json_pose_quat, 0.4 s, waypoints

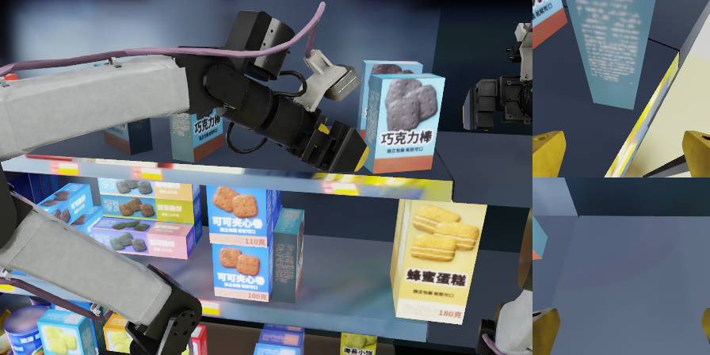R 274 -248 319, 84 3 -55, 4 -100 0, 94. L 193 -6 290, 45 -75 -48, -85 -53 3, 75. Camera -401 4 487, 91 15 -38, 16 -99 0
{"right": {"position": [0.274, -0.248, 0.319], "rotation": [0.008, -0.879, -0.018, -0.476], "gripper": 0.094}, "left": {"position": [0.193, -0.006, 0.290], "rotation": [0.260, 0.755, -0.410, 0.441], "gripper": 0.075}}

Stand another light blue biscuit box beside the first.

{"left": {"position": [0.205, -0.021, 0.331], "rotation": [0.327, 0.671, -0.473, 0.468], "gripper": 0.076}}
